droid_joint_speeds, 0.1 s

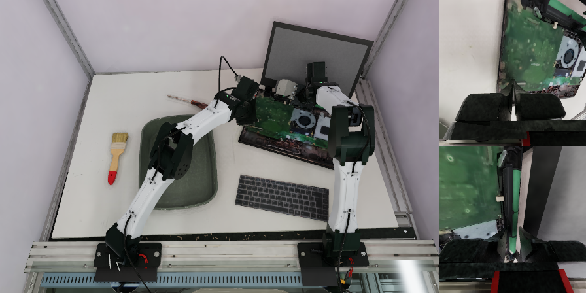R joints 1 134 101 -23 -11 -73, 575 -296 29, 56 19 -80, 82 -26 51, 29. L joints -39 150 132 -35 -1 -34, 477 -96 32, 49 -37 -79, -16 -93 33, 0. Camera -181 -3 958, 51 3 -86, 0 -100 -3

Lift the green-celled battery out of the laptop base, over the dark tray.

[-0.01, 0.12, 0.04, 0.03, -0.01, 0.00, 0.71, 0.00, 0.00, 0.00, 0.00, 0.00, 0.00, 1.00]
